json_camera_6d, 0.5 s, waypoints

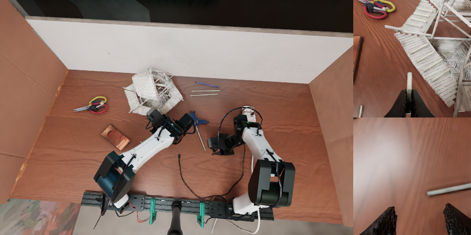R 183 160 836, -58 43 69, -18 -90 40, 45. L -115 17 798, -60 -35 72, 68 -70 22, 3. Camera 914, 0 -40 -92
{"right": {"position": [0.183, 0.160, 0.836], "rotation": [-0.792, -0.110, -0.600, -0.180, -0.898, 0.401], "gripper": 0.045}, "left": {"position": [-0.115, 0.017, 0.798], "rotation": [-0.423, -0.625, -0.656, 0.683, -0.695, 0.222], "gripper": 0.003}}

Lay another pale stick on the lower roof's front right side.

{"right": {"position": [0.184, 0.159, 0.836], "rotation": [-0.796, -0.122, -0.593, -0.169, -0.895, 0.412], "gripper": 0.046}, "left": {"position": [-0.046, -0.036, 0.809], "rotation": [-0.404, -0.673, -0.620, 0.720, -0.652, 0.239], "gripper": 0.000}}
